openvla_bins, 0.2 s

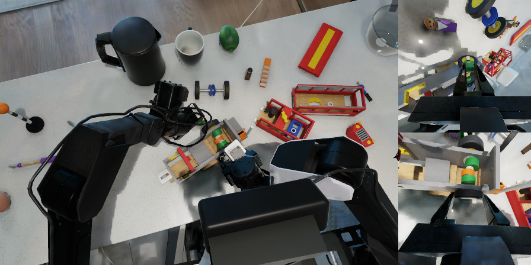R 94 67 777, -32 -42 85, 83 -56 3, 59. L -3 -33 765, 47 -9 88, 68 -59 -43, 15. Camera 816, 0 -27 -96

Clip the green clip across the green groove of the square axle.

128 128 128 128 128 128 47 129 129 129 128 127 129 0
